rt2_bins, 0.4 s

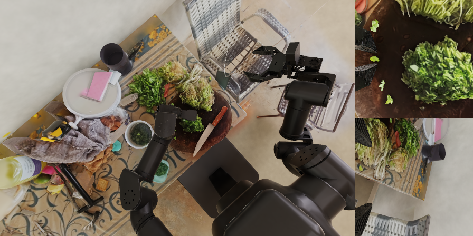R 380 -429 276, 75 34 -56, 40 -92 -2, 95. L 432 -31 54, 0 0 -100, -67 75 0, 21. Camera 351 -11 1027, 5 -4 -100, -66 -75 0

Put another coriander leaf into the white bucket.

0 128 128 128 128 128 128 0 128 128 128 128 128 128 220
